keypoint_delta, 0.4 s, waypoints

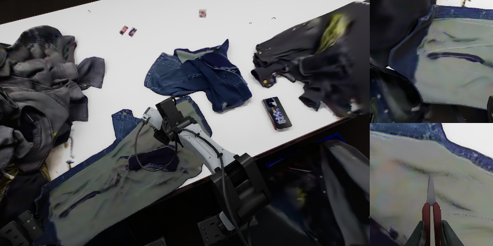R -102 728 315, -46 83 31, 49 -5 87, 14. L -421 576 -38, -26 91 32, 76 -1 65, 98. Camera 826, 0 90 43, 100 0 0

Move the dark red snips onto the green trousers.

R439479502484482521480482511 L500500501501501499500500500
